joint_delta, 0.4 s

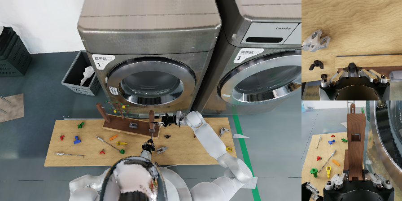R joints -32 46 -10 88 26 -15 -53, 494 -40 352, 20 86 -48, 98 -22 1, 30. L joints 47 -65 40 -99 123 -16 58, 404 -25 175, 69 -17 -71, 23 97 -1, 17. Camera 41 -41 1491, 47 1 -88, -3 -100 -2

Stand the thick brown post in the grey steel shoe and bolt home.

R501503495496496496500470 L500500500500500500500483
